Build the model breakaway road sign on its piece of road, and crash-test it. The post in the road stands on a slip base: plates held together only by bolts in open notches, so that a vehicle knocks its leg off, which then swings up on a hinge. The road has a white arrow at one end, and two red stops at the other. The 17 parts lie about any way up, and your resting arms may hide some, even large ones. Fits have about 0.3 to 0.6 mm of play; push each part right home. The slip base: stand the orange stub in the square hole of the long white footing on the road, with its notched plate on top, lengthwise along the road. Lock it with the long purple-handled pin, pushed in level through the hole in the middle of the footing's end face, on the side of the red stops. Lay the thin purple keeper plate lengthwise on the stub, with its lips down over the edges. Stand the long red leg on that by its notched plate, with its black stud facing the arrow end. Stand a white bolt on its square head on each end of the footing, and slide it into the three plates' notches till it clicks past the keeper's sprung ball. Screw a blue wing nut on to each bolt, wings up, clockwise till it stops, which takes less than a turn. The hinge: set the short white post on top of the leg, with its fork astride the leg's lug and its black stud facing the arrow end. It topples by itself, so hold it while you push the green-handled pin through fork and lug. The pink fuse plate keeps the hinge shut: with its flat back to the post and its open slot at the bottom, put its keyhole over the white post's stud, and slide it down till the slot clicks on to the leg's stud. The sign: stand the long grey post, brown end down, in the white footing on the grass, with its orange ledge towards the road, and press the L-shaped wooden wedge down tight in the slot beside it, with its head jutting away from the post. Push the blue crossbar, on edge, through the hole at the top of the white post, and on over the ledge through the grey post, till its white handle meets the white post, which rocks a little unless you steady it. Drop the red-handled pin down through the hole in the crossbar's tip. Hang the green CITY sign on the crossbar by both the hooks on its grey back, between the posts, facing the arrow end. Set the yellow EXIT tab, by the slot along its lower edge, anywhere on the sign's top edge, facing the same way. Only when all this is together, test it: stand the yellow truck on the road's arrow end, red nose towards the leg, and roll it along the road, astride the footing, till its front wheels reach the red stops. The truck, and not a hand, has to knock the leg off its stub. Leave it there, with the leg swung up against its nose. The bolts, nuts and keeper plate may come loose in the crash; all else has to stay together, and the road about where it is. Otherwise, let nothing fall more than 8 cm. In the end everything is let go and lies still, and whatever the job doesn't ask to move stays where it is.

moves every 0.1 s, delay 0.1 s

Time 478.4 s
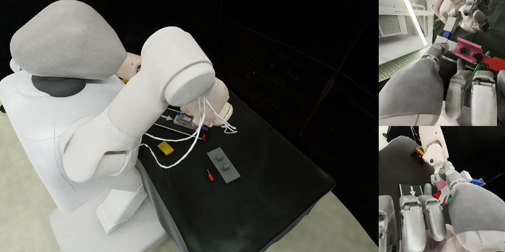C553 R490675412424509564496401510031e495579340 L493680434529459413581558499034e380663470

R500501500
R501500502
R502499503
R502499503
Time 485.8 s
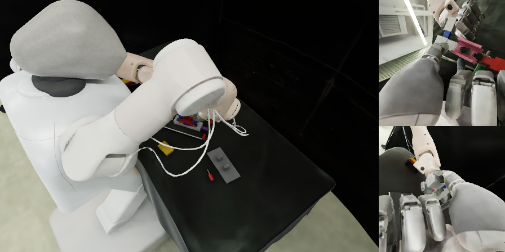C553 R493669417419498559501400499018e500583338 L493680434529459413581558499034e380663470

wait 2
R500500500500500500489
R500500500500500500489
R500500500500500500491
R500500500500500500491
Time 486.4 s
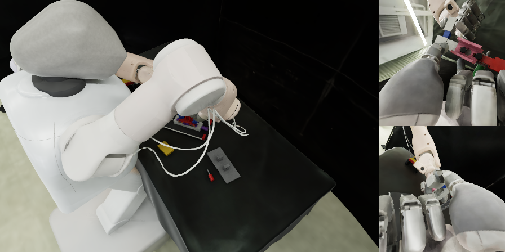C553 R493669417419498559501400499018e500583338 L493680434529459413581558499034e380663470

R500500500500500500491
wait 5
R500499500499500501490
hold
R500499500498500500490
hold
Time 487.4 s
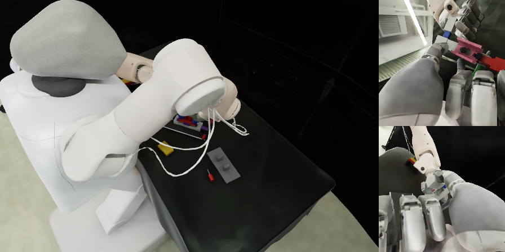C553 R493669417419499559502400501018e500583338 L493680434529459413581558499034e380663470

R500499500498500501490
R500499500498500502490
R500499500498500501490e495497507
Re495497507
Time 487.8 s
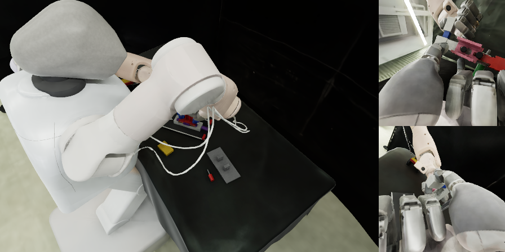C553 R493669417420499559503400503018e500583338 L493680434529459413581558499034e380663470

hold
R500500501
R501500502
R501500503
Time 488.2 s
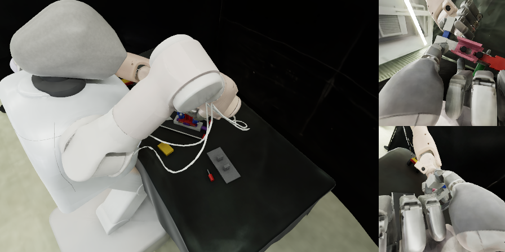C553 R493669418419500559503400504018e499582339 L493680434529459413581558499034e380663470

R501500503
R501499503
R502499503e495497509
R502499504e494497511
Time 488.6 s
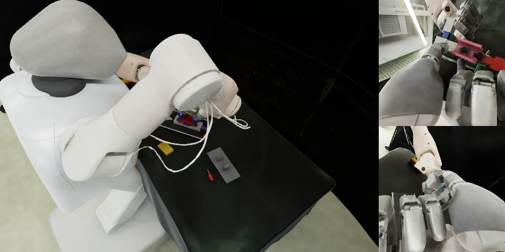C553 R493669418419500559503400504017e499582340 L493680434529459413581558499034e380663470

R502500504
R502499504
R502499503
R502499503
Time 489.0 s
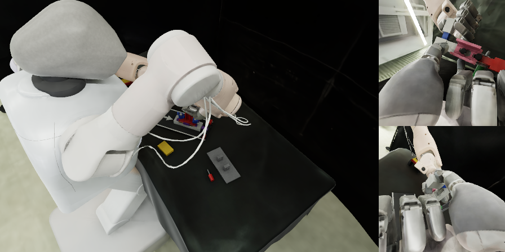C553 R492669418419500558504400505017e498582342 L493680434529459413581558499034e380663470

R503499503
R503499502
R502499502
R502499503
R502499503
R502499503
R502499503
R502499503
R502499503
R503499503
R502499502
R502499501
R502500500502502499490
R501500500503501499490
R501500500
R501500500
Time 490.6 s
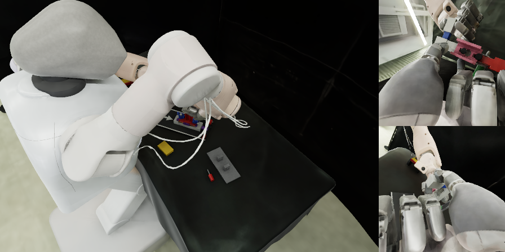C553 R493669418419499559503400502017e498582342 L493680434529459413581558499034e380663470

R500499499502501499490
R500500499
R501500499
R500500499501500500490
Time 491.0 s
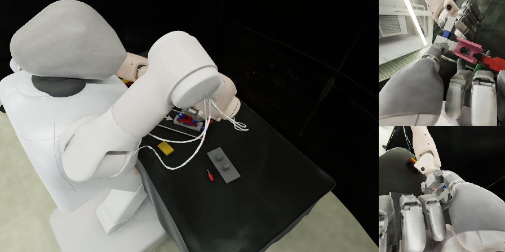C553 R492669418419499559502400500017e498582341 L493680434529459413581558499034e380663470

hold
hold
hold
hold
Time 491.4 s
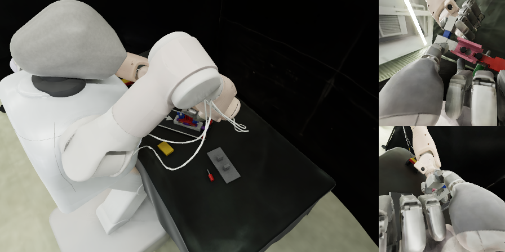C553 R492670417419498559502400500017e498582341 L493680434529459413581558499034e380663470

hold
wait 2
L499499505
L497499510
L497500509
